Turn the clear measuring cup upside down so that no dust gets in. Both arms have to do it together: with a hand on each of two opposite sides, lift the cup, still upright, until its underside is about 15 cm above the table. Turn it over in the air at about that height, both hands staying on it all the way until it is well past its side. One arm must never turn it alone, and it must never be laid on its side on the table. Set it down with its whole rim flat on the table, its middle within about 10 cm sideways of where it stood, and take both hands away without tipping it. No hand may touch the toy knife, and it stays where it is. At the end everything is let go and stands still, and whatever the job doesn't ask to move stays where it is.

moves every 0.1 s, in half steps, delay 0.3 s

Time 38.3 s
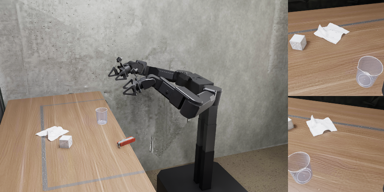C520 R445640725422535448445500583099e496640821 L469639656406534494494500600099e567639610

B520502500
B520502500
B520502500
B520503500
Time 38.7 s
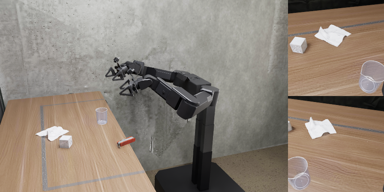C520 R440640723422535448445500583099e491640819 L464639653406534494494500600099e563639608

B520503500
B520503500
B520503500
B520503500
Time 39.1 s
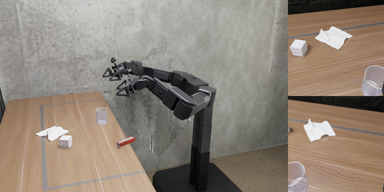C520 R435640721422535448445500583099e486640817 L459639652406534494494500600099e558639606

B520503500
B520503500
B520502500
B521502500
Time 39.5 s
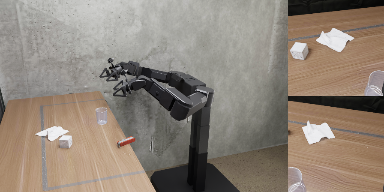C520 R431640719422535448445500583099e482640815 L455639650406534494494500600099e553639604

B521502500
B521503500
B520503500
B520503500
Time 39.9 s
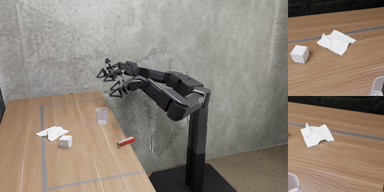C520 R426640717422535448445500583099e477640813 L450639648406534494494500600099e549639602

B520503500
B520503500
B520503500
B520503500
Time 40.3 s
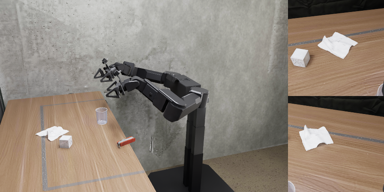C520 R421640715422535448445500583099e472640811 L445639646406534494494500600099e544639600

B520503500
B520502500
B520502500
B520502500
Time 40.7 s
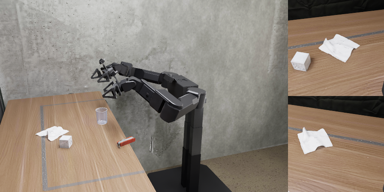C520 R417640713422535448445500583099e468640809 L440639644406534494494500600099e539639598

B520503500
B520503500
B521503500
B521503500
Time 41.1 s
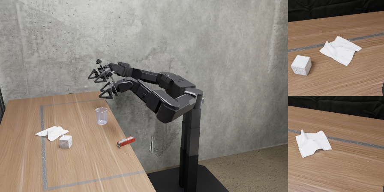C520 R412640711422535448445500583099e463640807 L436639642406534494494500600099e535639597

B521503500
B520503500
B520503500
B520502500
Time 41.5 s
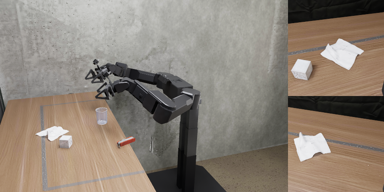C520 R407640709422535448445500583099e458640805 L431639640406534494494500600099e530639594

B520502500
B515502500
B510502500
B506502500
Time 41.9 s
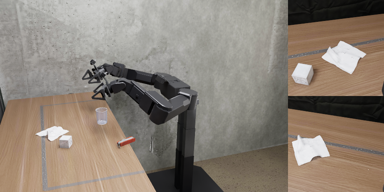C520 R403640707422535448445500583099e454640803 L426639638406534494494500600099e525639593

hold
hold
hold
hold
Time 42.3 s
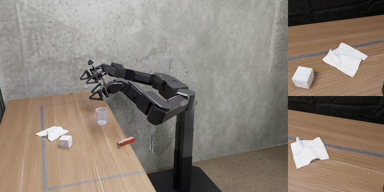C520 R400640706422535448445500583099e451640802 L424639636406534494494500600099e523639591

R507516498503486505460 L504518508492514504460
R514534496503472510460 L508534515485526508460
R513552513504470508466 L517552506485528506465
R513554519504472506487 L518548510486530504486
R517544512502470507500 L516544514486532504500
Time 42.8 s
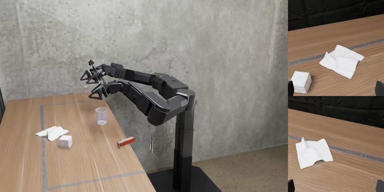C520 R401641703426533442437496578074e451642803 L423640639405531500502504600074e524641590

R521544505502468507500 L514544515486532504500
R513548511504470506500 L512548508487530500500
R508546513506472506500 L509550503490530499500
R499546516507474504500 L506550496494528498500e518528491
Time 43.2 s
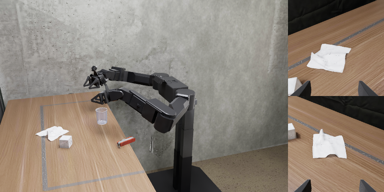C520 R406650702441529425420489559050e454649811 L427649643406528521526515595049e531647586

R498548518507474504500e511526518 L504552495497526497500e511528493
R497554516508474503500e507526511 L503544497504526495500
R499552515508474501500 L504534499506526494500
R495536515509476505500 L503538497508524488500
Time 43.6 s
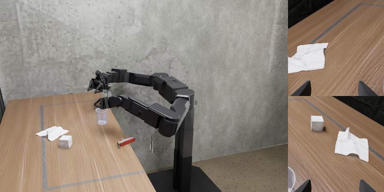C520 R413658701462529412408482534050e457653816 L431660649416531544551522583049e535651584

R498538512509474503500 L504544499508526484500
R499540510511476499500 L501542504506526481500
R499542504511478499500 L499540510506524477500
R504536495511476499500 L496538518503524473500
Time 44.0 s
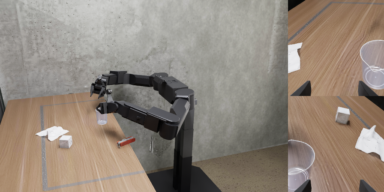C520 R418667702484534407403478509050e456657816 L434667652430533564571516569049e534655584

R506532496511478498500 L497534514501524477500
R494518498506490500500 L490516505500512487500e468506514
R494514500506492500500 L489508502500510487500
R502514501506488500500 L499508510503516484500
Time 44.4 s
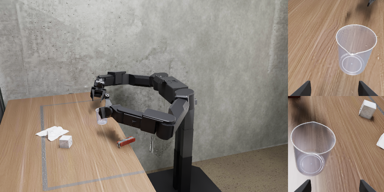C520 R422675702503541409403478487050e455657813 L438675655452541577585502552049e529655585

R502512494506490500500 L492514512501512485500
R497506497504494499500 L491508508499506491500
R496502499504494499500 L494502504499508491500
R498502499506494500500 L499502508500512487500
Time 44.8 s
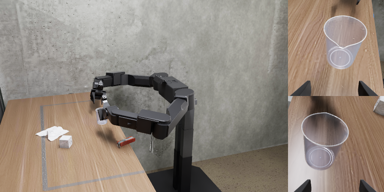C520 R423679702512544411405479477050e453657811 L439678656465545582590492543049e524656588

R499502496506492502500 L492502510498512489500
R504502495504490499500e491500482 L494496513499512491500
R497500497 L489490507499506496500
R493494496 L489488502
